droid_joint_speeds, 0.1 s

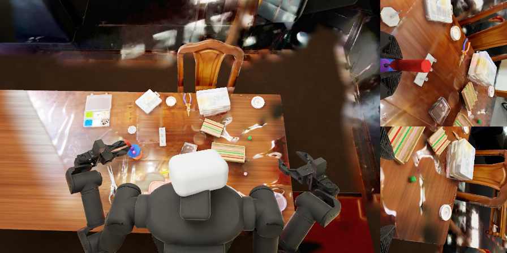R joints 32 -8 -59 -138 -3 43 77, 269 -445 232, 75 31 -58, 38 -93 -1, 92. L joints 27 22 38 -119 0 20 -80, 325 347 160, 50 -65 -57, -80 -60 -1, 16. Camera -5 8 1345, 35 1 -94, 2 -100 -1

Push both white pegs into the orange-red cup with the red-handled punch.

[0.00, 0.00, 0.00, 0.00, 0.00, 0.00, 0.00, 0.00, 0.00, 0.00, 0.00, 0.01, 0.00, -0.01, 0.00, 1.00]
